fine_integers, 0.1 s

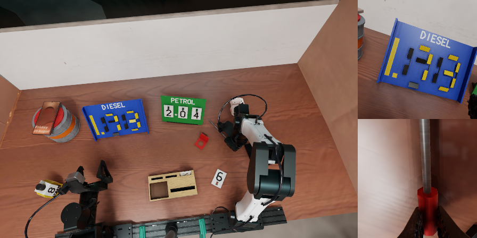R 311 -318 21, -2 -3 -100, 52 -85 2, 13. L 240 269 173, 99 3 -10, 6 -94 32, 95. Camera 49 -50 878, 45 -3 -89, -10 -99 -2
31067,-31805,2113,29967,8396,-374,1346,24042,26906,17252,21594,3950,19600,9513

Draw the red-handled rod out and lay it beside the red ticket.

30048,-31605,1479,30123,8452,-865,0,24042,26905,17280,21588,3944,19610,9513
